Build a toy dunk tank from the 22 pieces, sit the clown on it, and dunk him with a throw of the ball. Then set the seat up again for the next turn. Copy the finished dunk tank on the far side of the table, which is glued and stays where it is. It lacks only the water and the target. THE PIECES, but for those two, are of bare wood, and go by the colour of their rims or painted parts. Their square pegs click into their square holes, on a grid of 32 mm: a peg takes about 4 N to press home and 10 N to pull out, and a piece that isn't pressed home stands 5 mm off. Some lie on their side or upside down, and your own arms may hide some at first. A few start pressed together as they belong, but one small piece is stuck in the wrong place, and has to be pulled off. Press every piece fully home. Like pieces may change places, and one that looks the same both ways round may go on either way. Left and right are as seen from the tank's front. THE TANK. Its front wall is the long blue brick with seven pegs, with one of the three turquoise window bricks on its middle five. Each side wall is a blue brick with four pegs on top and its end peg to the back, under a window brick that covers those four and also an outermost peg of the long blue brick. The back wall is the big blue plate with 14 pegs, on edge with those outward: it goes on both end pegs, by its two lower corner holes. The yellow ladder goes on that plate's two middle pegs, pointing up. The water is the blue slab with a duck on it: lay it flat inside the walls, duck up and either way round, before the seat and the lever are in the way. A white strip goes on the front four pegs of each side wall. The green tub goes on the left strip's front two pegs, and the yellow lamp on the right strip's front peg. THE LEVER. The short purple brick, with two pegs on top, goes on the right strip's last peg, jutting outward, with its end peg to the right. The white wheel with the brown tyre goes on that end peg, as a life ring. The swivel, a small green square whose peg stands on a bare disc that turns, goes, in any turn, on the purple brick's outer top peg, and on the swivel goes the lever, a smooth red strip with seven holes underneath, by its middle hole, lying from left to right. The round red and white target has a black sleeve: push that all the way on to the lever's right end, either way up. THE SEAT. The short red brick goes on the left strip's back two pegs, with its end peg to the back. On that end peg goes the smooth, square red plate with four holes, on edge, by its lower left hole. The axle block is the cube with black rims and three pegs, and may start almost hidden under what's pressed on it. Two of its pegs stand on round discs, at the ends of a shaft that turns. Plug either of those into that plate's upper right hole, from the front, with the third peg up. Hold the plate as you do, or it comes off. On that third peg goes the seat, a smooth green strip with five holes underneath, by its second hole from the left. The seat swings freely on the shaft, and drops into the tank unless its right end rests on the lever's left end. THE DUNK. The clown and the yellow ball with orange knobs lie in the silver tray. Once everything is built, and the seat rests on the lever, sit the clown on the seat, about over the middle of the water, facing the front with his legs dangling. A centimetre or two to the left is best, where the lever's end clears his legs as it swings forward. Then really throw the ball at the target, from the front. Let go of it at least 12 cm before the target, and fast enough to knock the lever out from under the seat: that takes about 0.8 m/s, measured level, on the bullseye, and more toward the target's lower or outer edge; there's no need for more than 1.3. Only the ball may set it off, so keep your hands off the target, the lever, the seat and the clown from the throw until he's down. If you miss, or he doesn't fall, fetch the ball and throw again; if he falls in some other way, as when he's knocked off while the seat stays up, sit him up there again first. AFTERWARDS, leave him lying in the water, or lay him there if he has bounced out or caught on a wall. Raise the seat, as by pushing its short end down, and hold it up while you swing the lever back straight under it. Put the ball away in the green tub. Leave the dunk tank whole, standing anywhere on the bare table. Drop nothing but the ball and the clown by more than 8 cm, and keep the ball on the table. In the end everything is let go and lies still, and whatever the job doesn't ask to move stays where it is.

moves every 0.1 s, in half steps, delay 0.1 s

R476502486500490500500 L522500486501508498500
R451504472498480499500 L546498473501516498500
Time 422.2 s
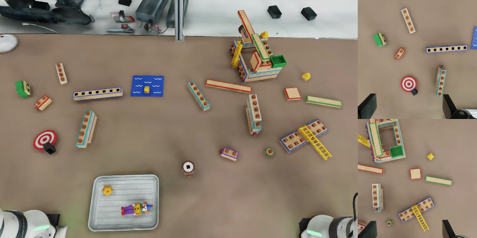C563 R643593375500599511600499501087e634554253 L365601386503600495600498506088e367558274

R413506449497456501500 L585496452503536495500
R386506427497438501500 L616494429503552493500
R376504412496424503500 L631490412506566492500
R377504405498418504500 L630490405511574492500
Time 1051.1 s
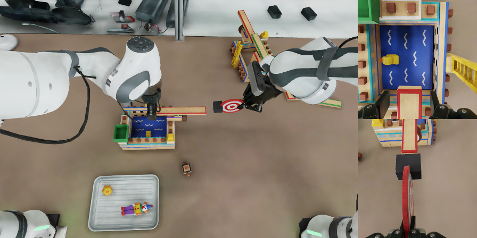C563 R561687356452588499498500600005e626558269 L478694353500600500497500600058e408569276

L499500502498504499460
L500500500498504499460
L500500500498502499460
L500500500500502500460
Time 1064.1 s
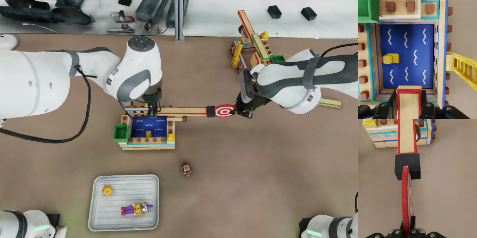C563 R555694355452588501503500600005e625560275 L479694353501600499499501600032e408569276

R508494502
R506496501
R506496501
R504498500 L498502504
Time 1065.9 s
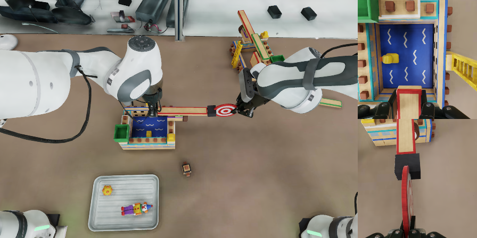C563 R557694355454589502503500600005e625560274 L479694353501600500499500600032e409570276

R504504497500500509494 L497502501
R501504498500500509494 L497502501
R501504498501498507494 L497502501
R503504499501498507494 L497502501
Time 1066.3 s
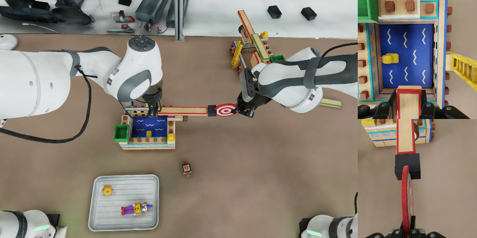C563 R557693355453588502503500600005e625560274 L479694353501600500499500600032e409570276

R503504499499500506494 L497502501
R503504499499500506494 L497502501
R503504499499500506494 L497502501
R503504499501500507494 L497502501
R503504499501500507494 L496502500
R503504499501500507494 L496502500
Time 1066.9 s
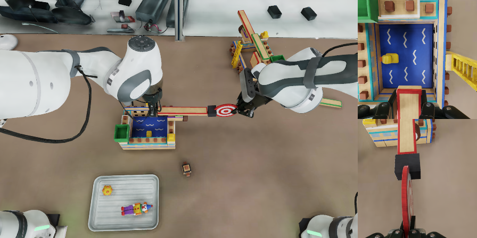C563 R557694355453588501503500600005e625560274 L479694354501600500499500600032e409570276

R504504500 L496502500
R504504500 L496502500
R504506500
R502506496
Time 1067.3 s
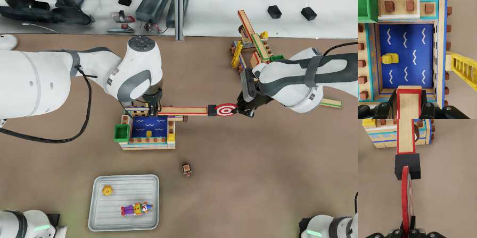C563 R557693355452588502503500600005e625560274 L479694354501600500499500600032e409570276

R500506496
R500506496
R502506496
R502506496
R503506499
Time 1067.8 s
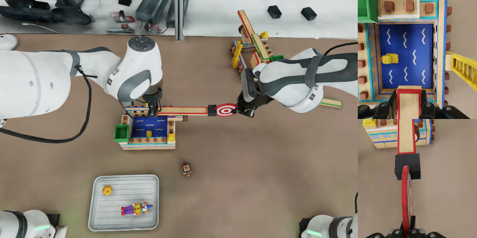C563 R557693355451587502503500600005e625560274 L479694354501600500499500600032e409570276

R500504500
hold
R497502501
R497502501
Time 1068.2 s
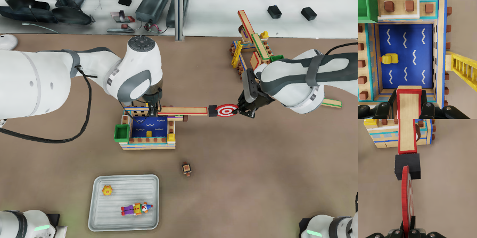C563 R557694355451587502503500600005e626559274 L479694354501600500499500600032e409570276

R497504501
R497504501
R497504501
R492502503 L501500498
R486502502 L503498499
R481502502 L505498498
R479500503 L507498499
R475500506498502499494 L507498499
R474500508 L507498499
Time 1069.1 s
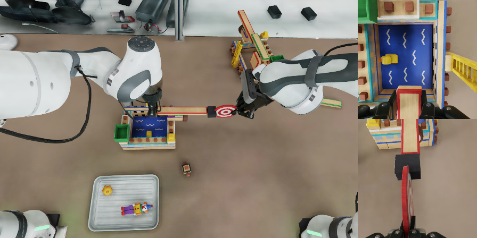C563 R556694354450587501502500600005e625559274 L479694354501600500498500600032e409570276

R478502509 L507498499
R480502510 L507498499
R480502510 L507498499
R480502510 L507498499
R480502510 L507498499
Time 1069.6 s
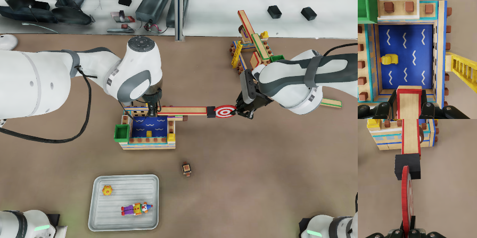C563 R555694354450587501502500600005e625559274 L479694354501600500498500600032e409570276

R480502510 L507498499
R480502508 L509498500
R481504507 L510498498
R482504505 L510498498
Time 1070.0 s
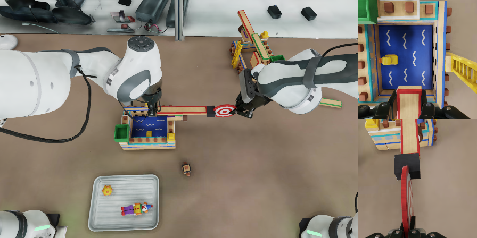C563 R555693354451587501503500600006e625560274 L479694354500600500498500600032e409570277

R482504505 L510498498
R482504505 L510498498
R482504505 L510498498
R482504505 L510498498
R482504505 L510498498
R482504505 L510498498
R482502505 L510498498
R482502505 L510498498
R493502505 L510498498
R501502507 L510498498
R508502506500500500494 L510498498
R513502506 L510498498
R514502507 L510498498
R517502510499500497494 L510498498
R521502512 L508498497
R515502510 L506498496
R510502507 L504498497
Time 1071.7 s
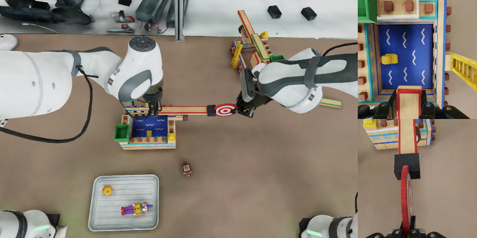C563 R556693355452587502504500600006e625560274 L480694354500600500498500600032e409570277

R507504503 L502498496
R505506503 L500498496
R506506501 L500498496
R506506501 L500498496
